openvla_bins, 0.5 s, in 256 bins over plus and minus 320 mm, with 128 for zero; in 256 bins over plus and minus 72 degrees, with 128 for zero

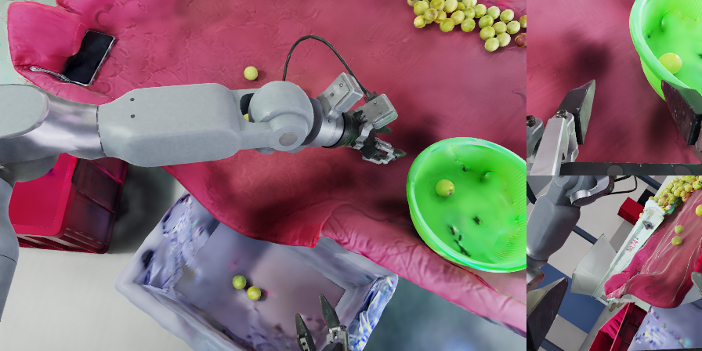R 79 217 683, -36 -92 15, 49 -5 87, 101. L 254 -64 773, 78 8 63, 32 81 -50, 56. Camera 1166, -1 -34 -94

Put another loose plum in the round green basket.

128 128 128 128 128 128 255 84 101 150 134 98 116 142
